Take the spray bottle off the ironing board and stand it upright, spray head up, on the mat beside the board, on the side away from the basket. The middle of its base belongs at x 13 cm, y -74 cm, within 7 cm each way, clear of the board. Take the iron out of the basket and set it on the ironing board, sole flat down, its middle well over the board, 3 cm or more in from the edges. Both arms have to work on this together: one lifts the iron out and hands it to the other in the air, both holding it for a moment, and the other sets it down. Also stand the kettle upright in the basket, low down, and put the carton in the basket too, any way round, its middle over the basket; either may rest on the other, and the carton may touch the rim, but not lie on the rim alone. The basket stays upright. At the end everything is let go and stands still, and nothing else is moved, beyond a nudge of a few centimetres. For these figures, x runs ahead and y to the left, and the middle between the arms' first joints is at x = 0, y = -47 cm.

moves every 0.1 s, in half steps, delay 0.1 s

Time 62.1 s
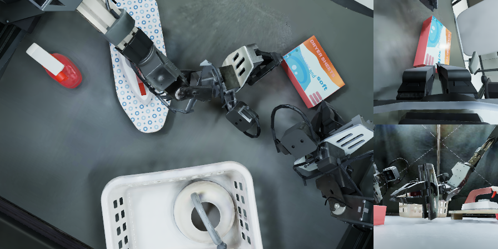C586 R549678297592529526524405521000 L569678275505554584449574456000

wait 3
R502490501498498506500 L505500494499504502500
R500484503495494512500 L510498485499508502500
R499468504492490522500 L522496469495516503500
R502454507488488529500 L530492454490520505500
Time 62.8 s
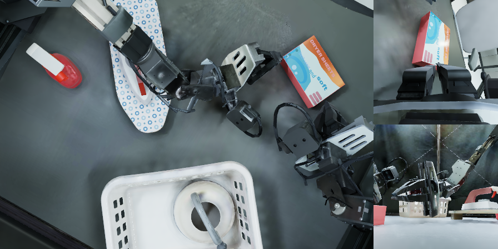C586 R548676298590534528529407522000 L571678274509554584447574458000

R503444508479490533500 L523490456490516505500
R505444510474494533500 L515492465493512502500
R505444510469498532500 L504496480496506502500
R505444510468502530500 L494496489
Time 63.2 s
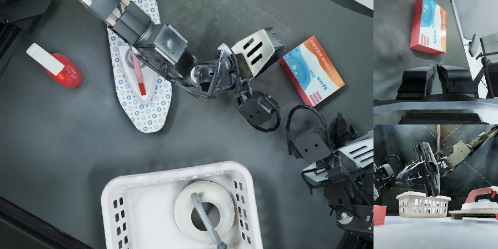C586 R547668300579555528546417531000 L576677268517558580442572461000

R505444510465506525500 L490496494
R506444511462510520500 L487498494
R505462515460514518500 L487498494
R505476518460516515500 L487498494
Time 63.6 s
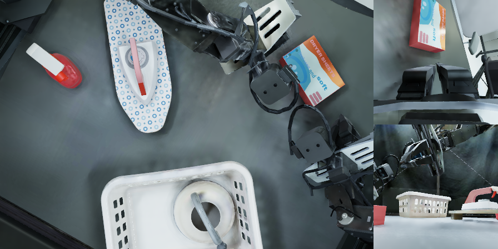C586 R546660303569571513562433541000 L577677267518558579441571461000

R506508524460514515500 L490498496
R502534525460514515500 L496498499
R500554518464510511500
R502552513468506504500
